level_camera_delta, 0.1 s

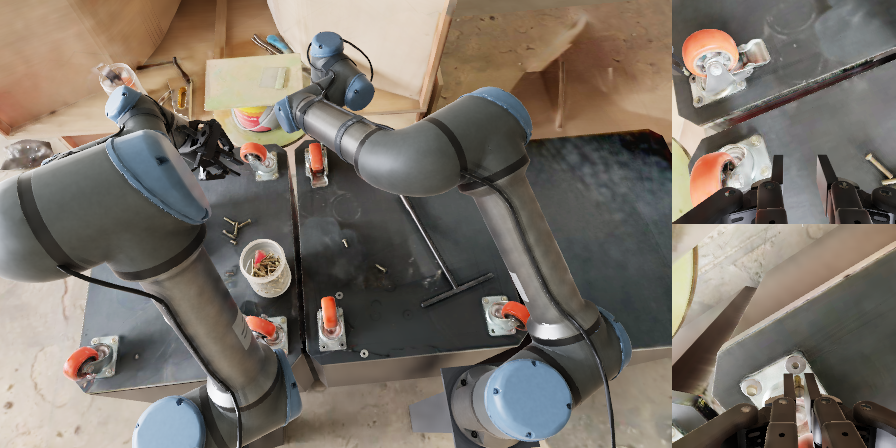R -56 1025 756, -7 99 -13, 90 1 -43, 9. L -266 917 592, 54 84 5, -22 20 -96, 25. Camera 1074, -2 90 43, 100 2 0

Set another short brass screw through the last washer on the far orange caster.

R500500500500500500491 L489504486512520506501
